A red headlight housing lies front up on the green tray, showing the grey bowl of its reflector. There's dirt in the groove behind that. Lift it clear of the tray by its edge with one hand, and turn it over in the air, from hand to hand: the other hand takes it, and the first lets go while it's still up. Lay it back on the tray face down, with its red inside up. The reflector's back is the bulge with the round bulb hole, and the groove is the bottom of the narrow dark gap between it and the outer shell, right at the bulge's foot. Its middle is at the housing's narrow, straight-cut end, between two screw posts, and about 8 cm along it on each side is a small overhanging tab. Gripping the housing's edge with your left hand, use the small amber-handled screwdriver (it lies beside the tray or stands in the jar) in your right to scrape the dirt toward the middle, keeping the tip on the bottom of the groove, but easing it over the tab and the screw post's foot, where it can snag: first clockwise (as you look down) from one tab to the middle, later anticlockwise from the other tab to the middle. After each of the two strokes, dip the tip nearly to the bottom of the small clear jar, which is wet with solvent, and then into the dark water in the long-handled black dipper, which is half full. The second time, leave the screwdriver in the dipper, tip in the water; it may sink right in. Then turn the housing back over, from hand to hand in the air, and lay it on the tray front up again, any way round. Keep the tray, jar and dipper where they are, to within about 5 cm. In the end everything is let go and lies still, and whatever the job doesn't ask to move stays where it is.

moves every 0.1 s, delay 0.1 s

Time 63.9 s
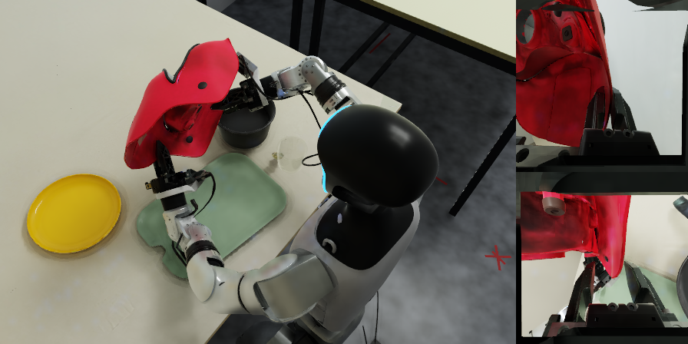C554 R474677418407526474508583555040e548669404 L448679399472442577434570528008e482690327

R492505499501500500485
R498502500501500500491
hold
R499500498
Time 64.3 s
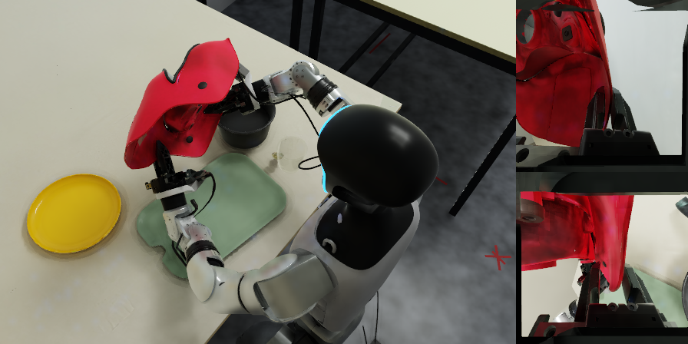C554 R471679418407526475508583556026e545669404 L448679399472442577434570528008e482690327

R499500498
R499500498
R499500499500499500475
R500500499500499500475
R500500500500500500488
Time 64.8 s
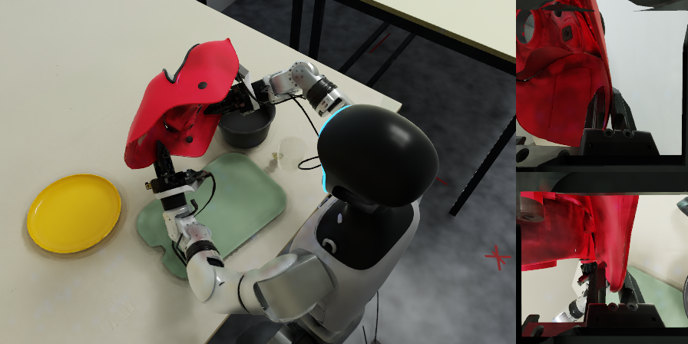C554 R471679418407526474508583556009e545669404 L448679399472442576434569528008e482690327

R500500499500500500495
R500500499500500500495
R500500499500500500495
hold
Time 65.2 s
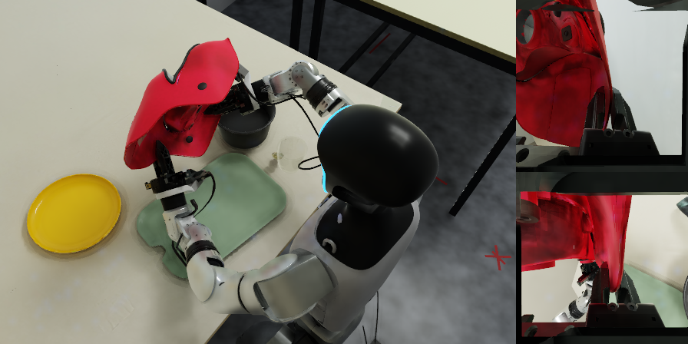C554 R471679418407526475508582556006e545669404 L448679399472442576434569528008e482690327

hold
hold
hold
R500500500 L500500500499500500526
L500500500500500500526
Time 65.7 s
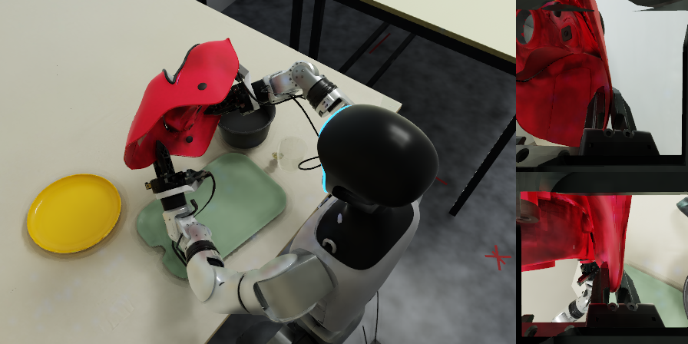C554 R471679418407526475508582556006e545669404 L448679399472442576434569528010e482690326

R496485500 L502501481500500499519
R492467501501501504495 L503506461
R494470499508508509495 L501508450500504489500
R499482496515514514495 L497506452501508480500
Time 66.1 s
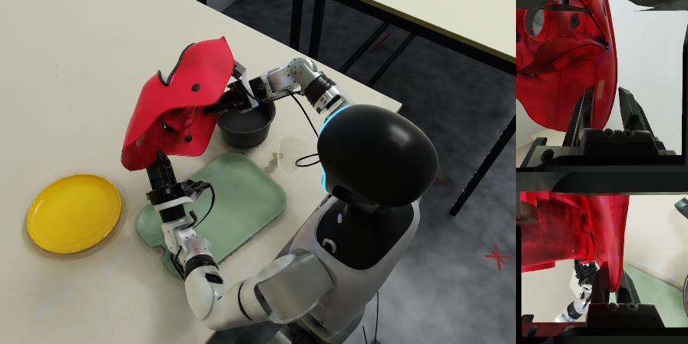C554 R470677418407530477511581558006e545669403 L448680391471443577435571527032e482691317

R502486493523518519495 L488507453502509472500
R503479494526520521495 L485508455502509469500
R507483495529521519495 L485510459502508468500
R510489494530522514495 L485510459503507468500
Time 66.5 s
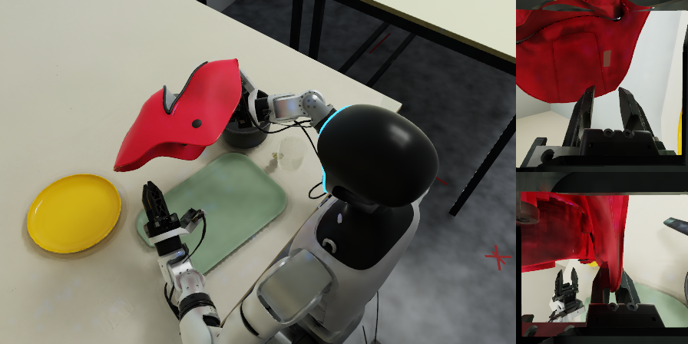C554 R471680414402519501513568572006e552686396 L445683374463453580461586533032e482690299

R513495490532521509495 L486510463504506469500
R516498485532520505495 L487509465504504470500
R519500483532520501495 L488509469503503472500
R520501480532520499495 L488508470503502473500
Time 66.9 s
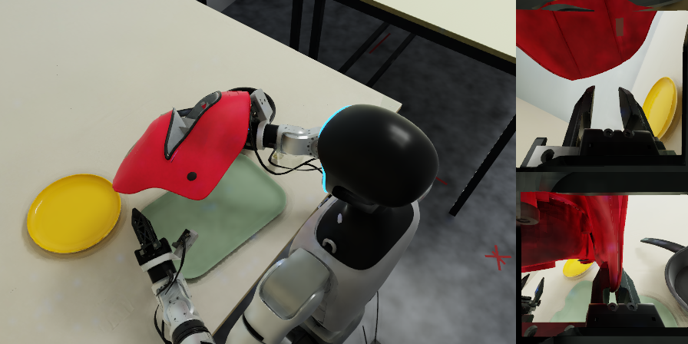C554 R477683411405508529529542586006e560696386 L441687362454465582496593537032e483684288

R521501478532519498495 L488508472504502473500
R521502477531519498495 L489508471504501473500
R521508478530518498495 L489509472503501474500
R520513478529517498495 L488509472502500476500
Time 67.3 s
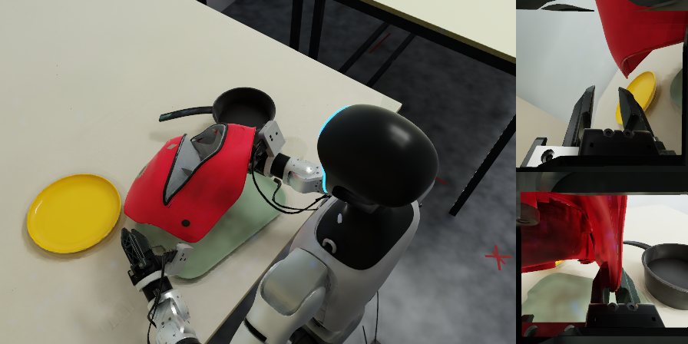C554 R484689405414502551551508586006e567700377 L439690353448477582526587541032e485679282

R513521483520511500495 L490506480502499484500
R506527488511505502495 L493504487501499492500
R501520493504501504495 L496503492499498497500
R500513495502500504495 L496504493498498498500
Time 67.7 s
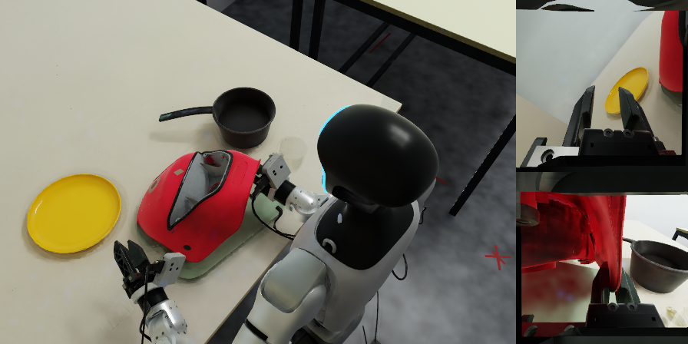C554 R488698401421494561561489579006e571701371 L437691349446483582541580544032e485676280

R500503495502499504495 L497503494
R500500495502499503495 L497503494
R500498495 L498503495
R500498495 L498501497
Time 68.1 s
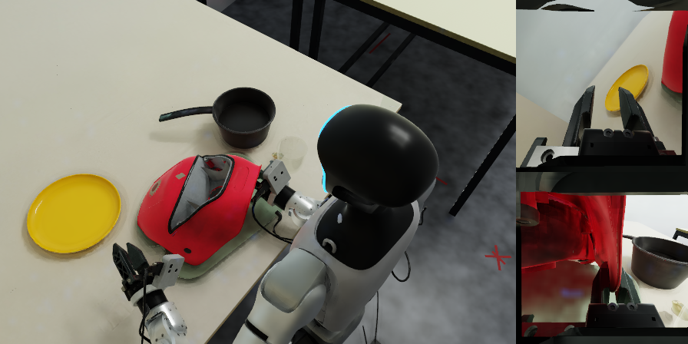C554 R489701401421492561561490578006e571701371 L436691347445484582541580543032e485676279

R500497495 L499501498
R500497495
R500498495
R500498496
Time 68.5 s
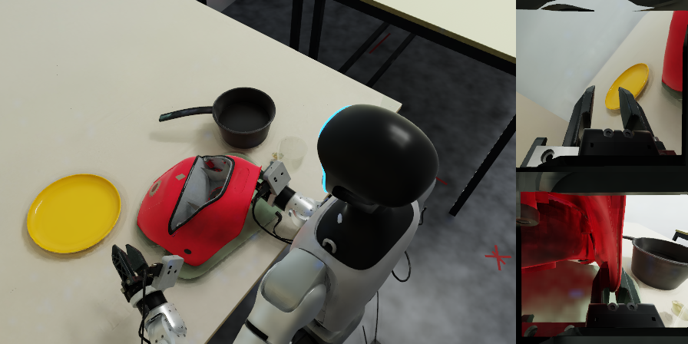C554 R489701400421491560561489578006e571702371 L436692347445485582541580543032e486676279

R500498498
hold
hold
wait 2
R500500500501500500533
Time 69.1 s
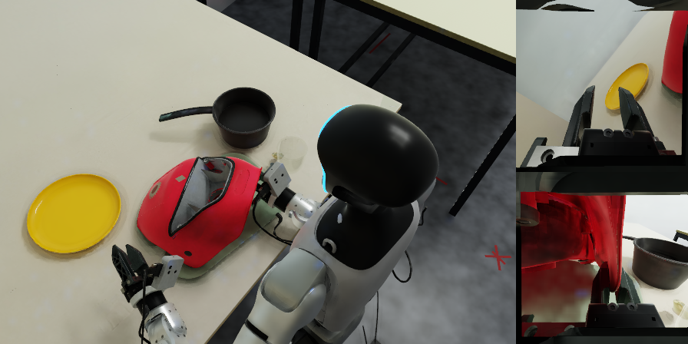C554 R489701400421490560561489579006e571702370 L436692347445485582541580543032e486676279

R500502500501501499533
R500508501501501496525
R501512501501501494507
R507513497500497494500
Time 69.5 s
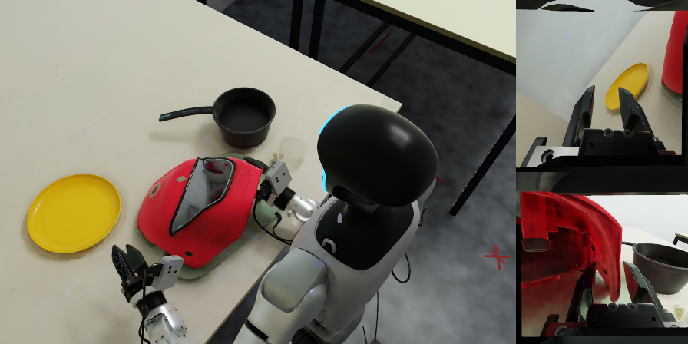C554 R488698399421486560561492579038e571701370 L436692347444485582541580543032e486676279

R513514493500493494500
R523512487499487495500
R529510484498483496500
R537506485493482495500
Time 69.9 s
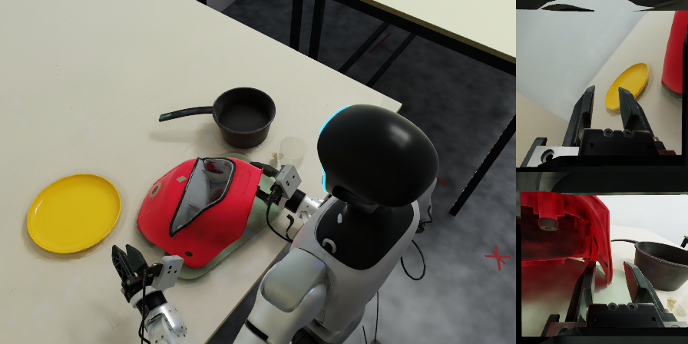C554 R494700396415487551552489585038e578699371 L436692347444485582541580543032e486676279

R542502488488483494500
R539498492487487494500
R532498494488489495500
R518501499493494496500
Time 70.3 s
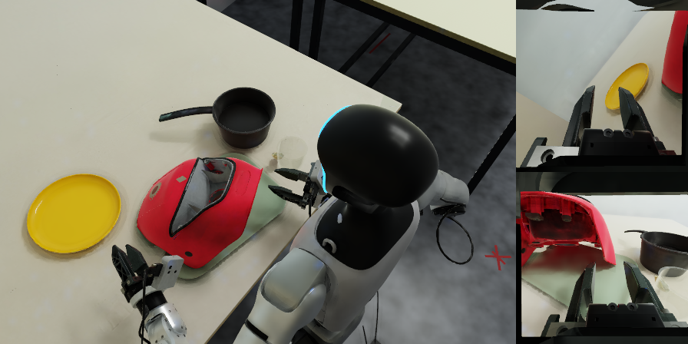C554 R508699391406496533533497594038e593688374 L436692347444485582541580543032e486676279

R509504502496498497500
R503508504499501496500
R503511504499501495500
R503511503500501495500
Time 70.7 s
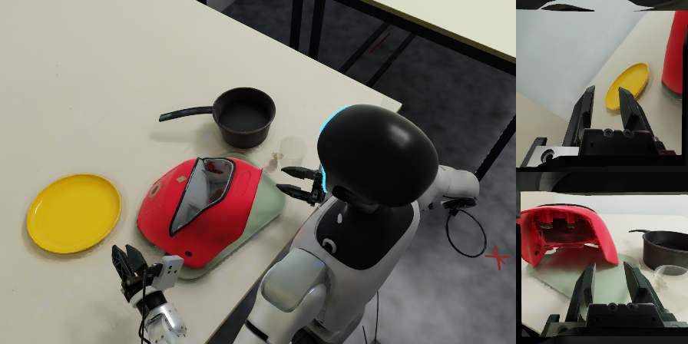C554 R510697390405496529529502596038e596684376 L436692347444485582541580543032e486676279

R504512503500501494500
R503511503500501495500
R502507502500501497500
R501504502
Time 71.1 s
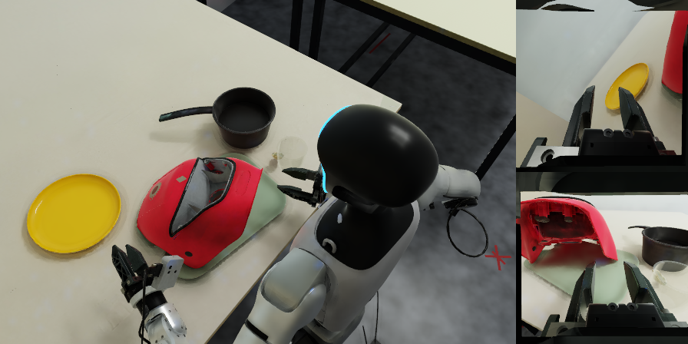C554 R511699390405499530530501595038e597684375 L436692347444485582541580543032e486676279

hold
hold
hold
hold
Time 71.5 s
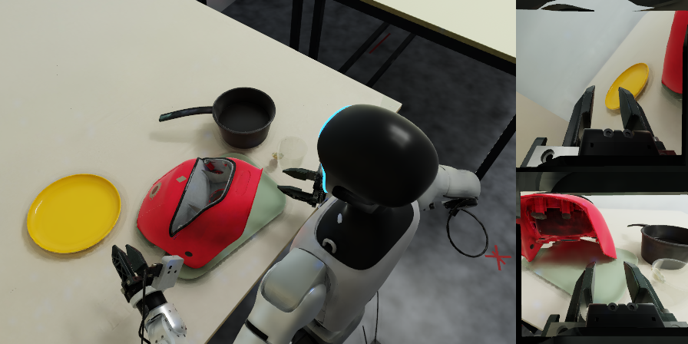C554 R511700391405500530530500595038e597684375 L436692347444485582541580543032e486676279

hold
hold
hold
hold
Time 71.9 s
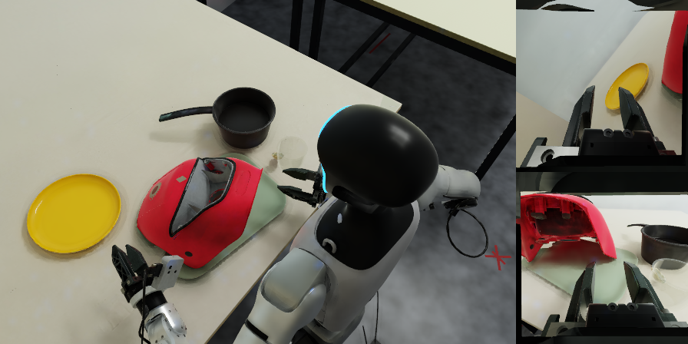C554 R511700391405500531531501595038e597684375 L436692347444485582541580543032e486676279

hold
hold
hold
hold
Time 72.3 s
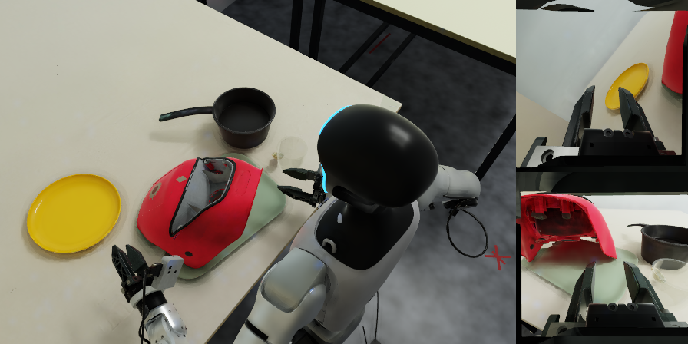C554 R511700391405500531531501595038e597684375 L436692347444485582541580543032e486676279

hold
hold
hold
hold
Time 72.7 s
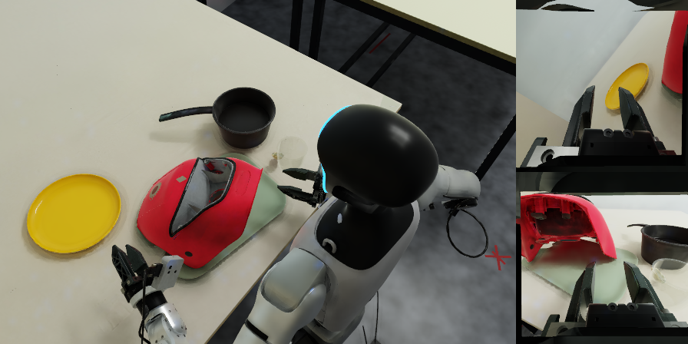C554 R511700391405500531531501595038e597684375 L436692347444485582541580543032e486676279

done
